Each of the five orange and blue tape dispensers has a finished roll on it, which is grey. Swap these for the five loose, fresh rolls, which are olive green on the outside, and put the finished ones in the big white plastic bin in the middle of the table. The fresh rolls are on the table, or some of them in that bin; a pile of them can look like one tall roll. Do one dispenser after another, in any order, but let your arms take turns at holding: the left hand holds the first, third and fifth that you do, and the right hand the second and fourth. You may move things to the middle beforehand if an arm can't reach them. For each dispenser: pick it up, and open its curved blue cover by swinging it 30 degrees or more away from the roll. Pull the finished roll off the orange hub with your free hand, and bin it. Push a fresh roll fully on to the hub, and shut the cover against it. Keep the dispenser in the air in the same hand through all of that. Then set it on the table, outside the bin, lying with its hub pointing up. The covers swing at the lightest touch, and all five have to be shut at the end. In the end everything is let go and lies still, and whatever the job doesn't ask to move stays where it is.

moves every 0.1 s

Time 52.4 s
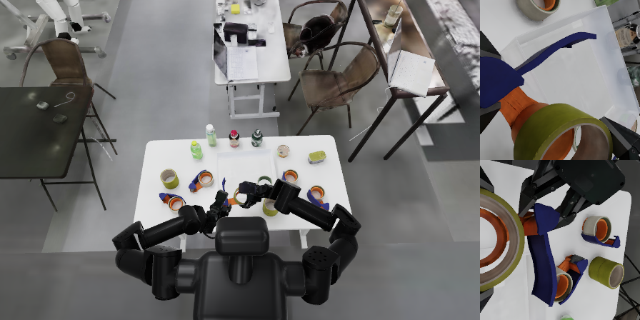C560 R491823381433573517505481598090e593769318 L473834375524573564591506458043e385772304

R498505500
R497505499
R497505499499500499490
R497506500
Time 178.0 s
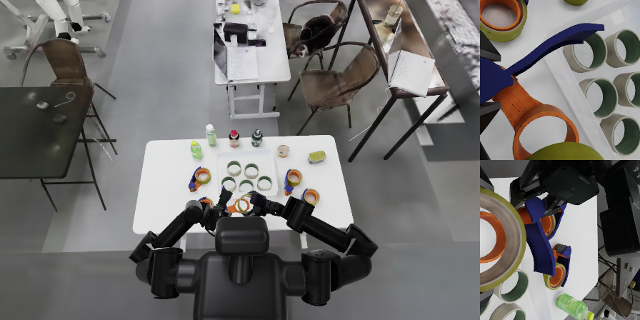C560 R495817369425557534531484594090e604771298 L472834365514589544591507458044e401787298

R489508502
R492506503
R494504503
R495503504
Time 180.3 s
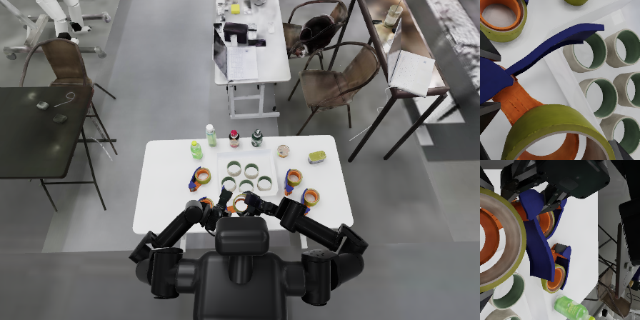C560 R490823372425555535531483593090e599776301 L472834365514589544591507458044e401787298

R497506500
R497506500498500499490
R498507501498500496490
R498506501498500494490
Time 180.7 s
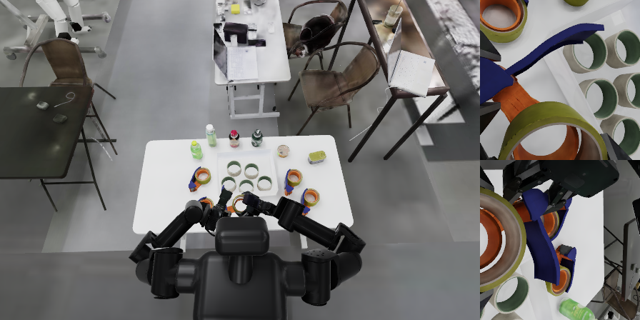C560 R489826372427559534531484594090e597777302 L472835365513589544591507458044e401787298

R499506501498501495490
R499505501498501496490
R499505500499500497490
R499505500499500497490
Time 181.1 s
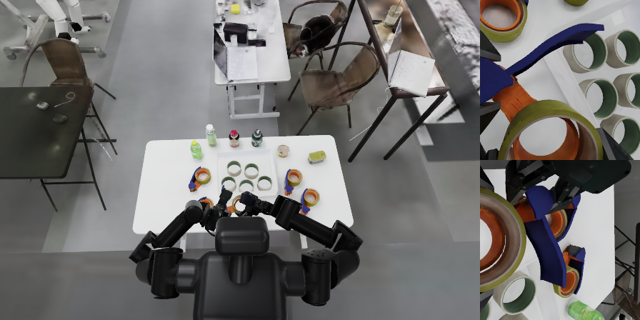C560 R489828372431564534531484594090e595777305 L472834365514589544591507458044e401787298

R500508500499500497490
R500507501
R500507501
R500508501
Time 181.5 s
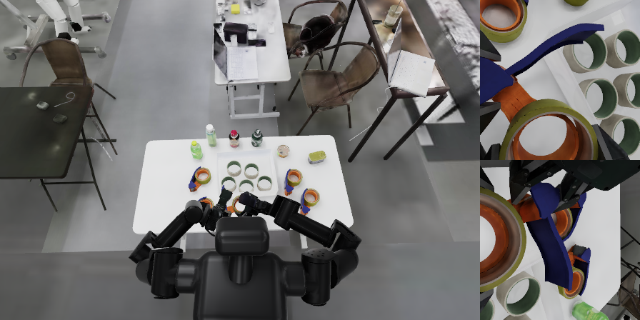C560 R489831373432565534531484594090e594778305 L472834365514589544591507458044e401787298

R500507500
R500508500
R500509501
R500508500
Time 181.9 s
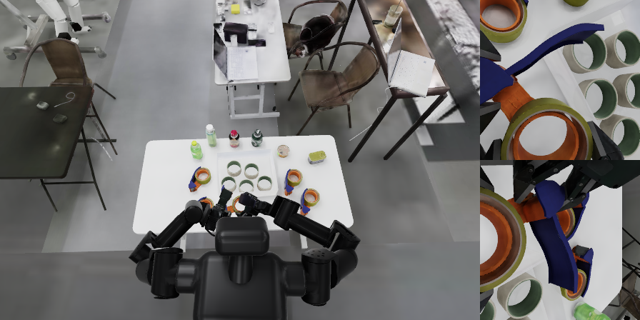C560 R489833373432565533530484594090e593778305 L472834365514589544591507458044e401787298

R500504500
R500502499
hold
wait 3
R500501500500500500517 L500499500
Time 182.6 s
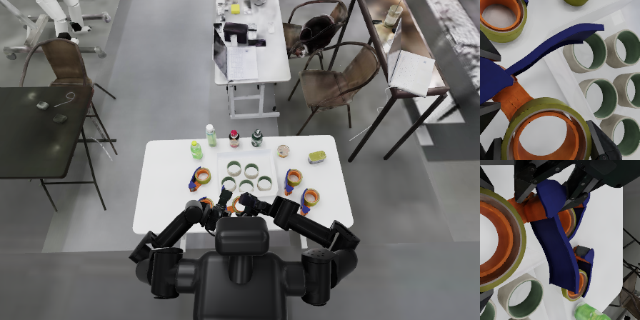C560 R489834373432565533530484594090e593778305 L472834365514589544591507458044e401787298

R500500500500500500517
R501495499500500500515
R503489497500500500506
R505479496
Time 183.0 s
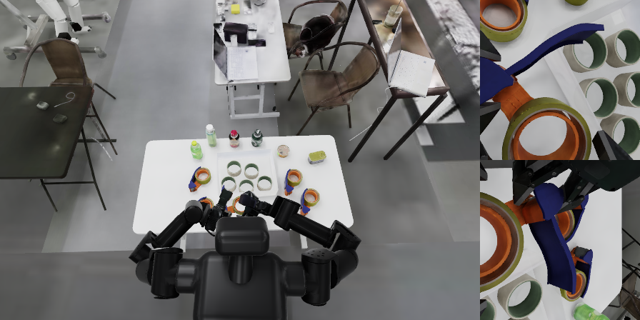C560 R489831372432566533530484594107e594777305 L472834364514589544591507458044e401787298

R507474495
R510471495500502500500 L498499501502502502490e495496504
R513471495500503500500 L495499502504503505490e493494505
R518478495500507501500 L491498504508505508490
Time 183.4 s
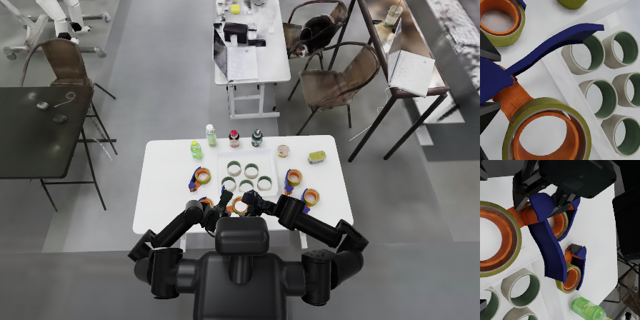C560 R494821370433566536534485593107e599774303 L471834365511587547589513456044e399786299

R523486494498511501500 L489497504510506510490
R527494493496515501500 L488497503511508511490
R529497494496517502500 L487497504512508512490
R531500492495517502500 L486497503511508513490
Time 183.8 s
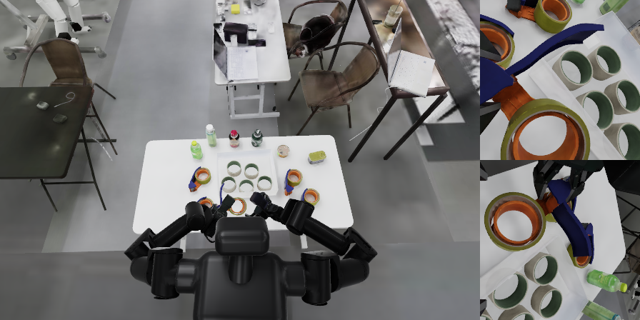C560 R505818368441567546554490583107e604774294 L465833367502579561580536451044e396783299

R532501493495517501500 L487498502511508513490
R531500493496518501500e503506469 L486497504512508513490e486487507
R531500493496518501500e501506469 L487498503511509512490e485485507
R528500492495516502500 L485497505512509513490
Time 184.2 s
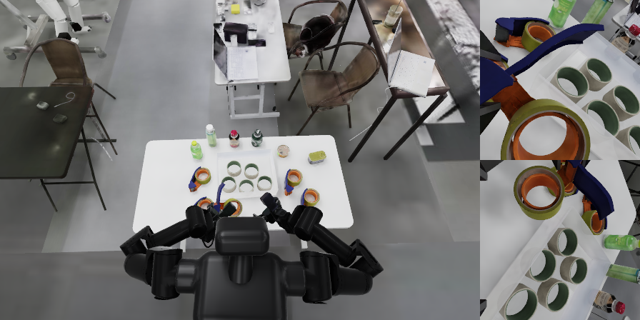C560 R518818365454569555574496567107e605776283 L460831369496567574565558450044e391779301

R527500494496515502500 L486496504512508513490
R521500495497512501500 L487497502511508513490
R516500495497509501500 L487498503511508512490
R508499498499504501500 L487498503510506510490
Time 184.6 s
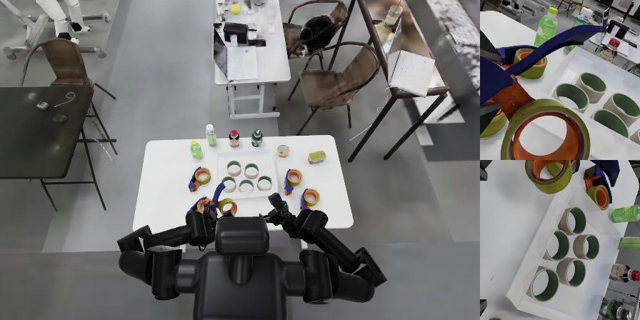C560 R526819364462571559584500555107e606776276 L454830371494553584547576455044e388775302

R502499500 L487498502508505508490
L489499501504500500490
L491500499499496494490
L492500498496492490490
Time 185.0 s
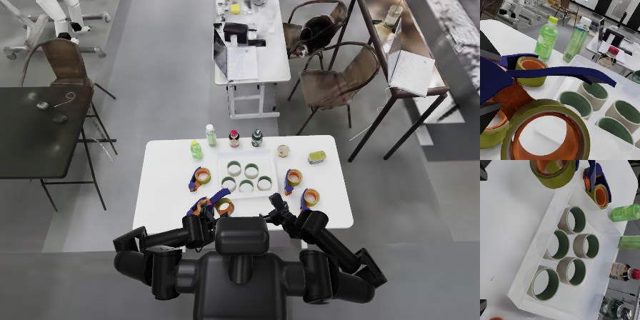C560 R526819364462571559584500554107e606776276 L451829371494551586550576458044e384772301

L492500498494491487490
L494502497493491487490
L496503496491491488490
L502505494488492489490
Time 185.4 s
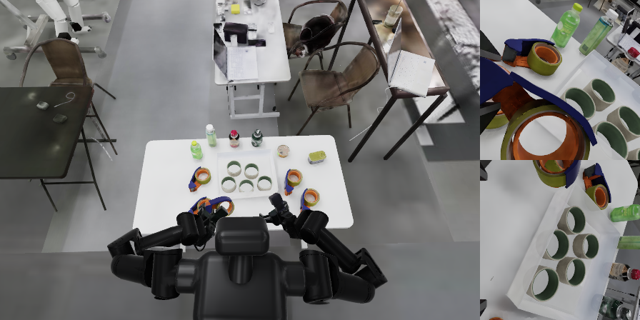C560 R526819364461571559584500554107e606776276 L450830369494561579567561458044e382771298

L504506495487493490490
L508507495486494491490
L509508494485495491490
L510508495485495491490
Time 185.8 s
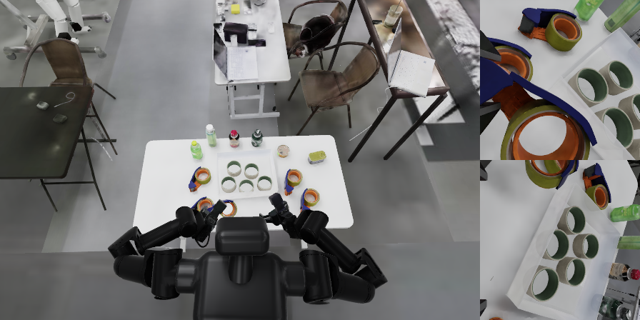C560 R526818364461571559584500554107e606776276 L453834365499577563578541452044e384773298

L510507496485495491490
L510507496485495491490
L510508495485495491490
L510509495486495492490
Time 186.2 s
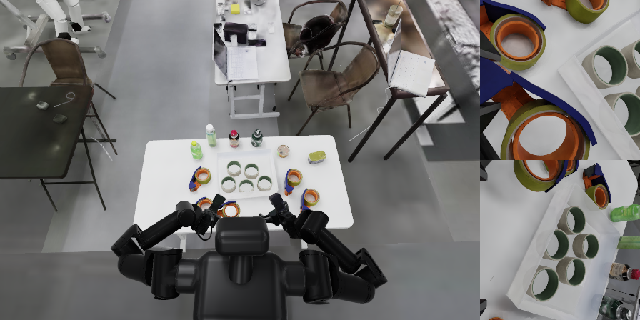C560 R526818364461571559584500554107e606776276 L459838361508591542586515451044e387775301

L510510495486496492490
L508516497489497494490
L504520500493497496490
L502514499496498498490
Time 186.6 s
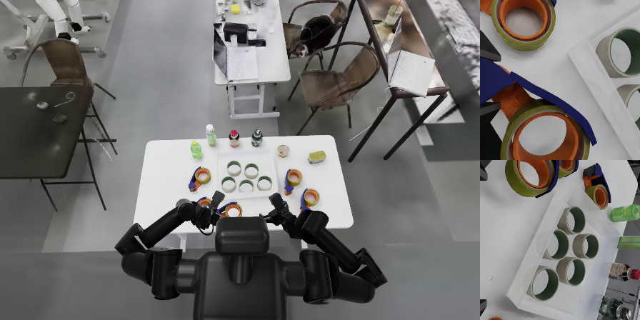C560 R526818364461571559584500554107e606776276 L461844360514595530588502453044e389777303

L501513498
L501515499
L501515497
L501512498
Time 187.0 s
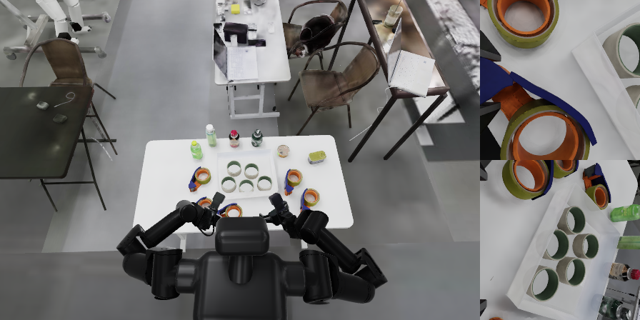C560 R526818364461571559584500554107e606776276 L461848360514595529589502454044e390778302

L501510498
L500509498
L500509498
L500509498
